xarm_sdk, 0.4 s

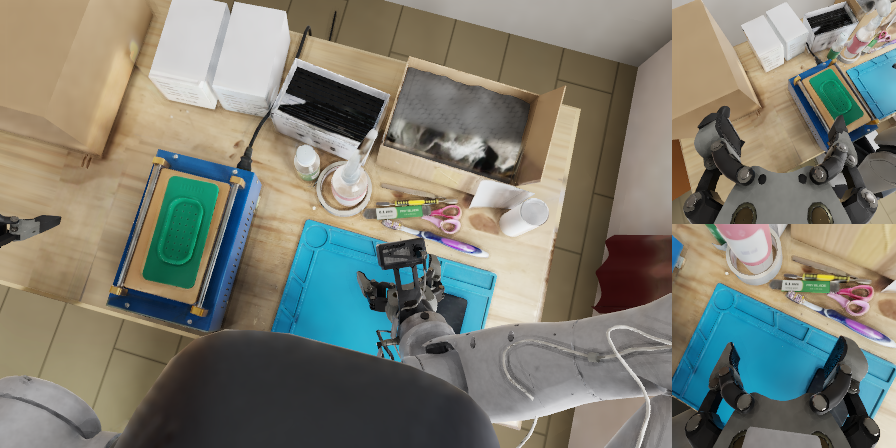R 312 -68 52, 61 36 -71, 44 -89 -7, 119. L 253 443 261, 74 -32 -60, -41 -91 -2, 121. Camera 204 3 913, 17 5 -98, 28 -96 0
right.set_servo_cartesian([312.5, -68.0, 51.6, -174.1, -44.7, 22.2])
right.set_gripper_position(842)
left.set_servo_cartesian([253.1, 442.6, 261.3, -178.1, -53.4, -25.6])
left.set_gripper_position(850)

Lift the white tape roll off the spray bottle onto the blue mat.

right.set_servo_cartesian([341.4, -30.6, 53.3, -178.8, -59.2, 34.1])
right.set_gripper_position(848)
